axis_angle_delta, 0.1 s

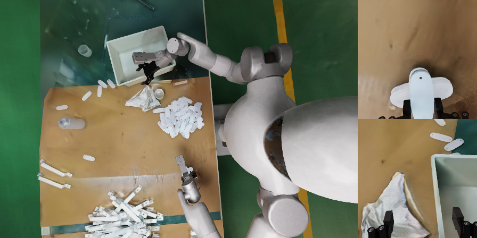R 460 -320 204, 77 22 -60, 28 -96 1, 71. L 251 244 35, 0 0 -100, -93 -36 0, 29. Camera 287 -31 994, 0 -7 -100, -100 7 0

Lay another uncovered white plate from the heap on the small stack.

left position: 0.0 0.1 0.0; rotation: -0.21 0.27 0.94 0.6; gripper: 4.1
